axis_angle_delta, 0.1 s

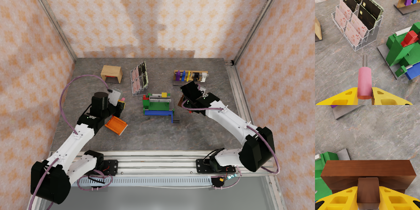R 298 -174 166, 55 -3 -84, -39 -89 -23, 20. L 295 191 174, 73 -36 -58, -44 -90 1, 14. Camera -164 10 953, 49 -1 -87, -1 -100 1

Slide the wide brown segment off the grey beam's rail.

right position: -0.9 -0.3 -2.3; rotation: 0.40 0.77 -0.49 19.2; gripper: 0.8
left position: 0.0 0.0 0.0; rotation: 0.29 0.94 -0.17 0.1; gripper: 1.0
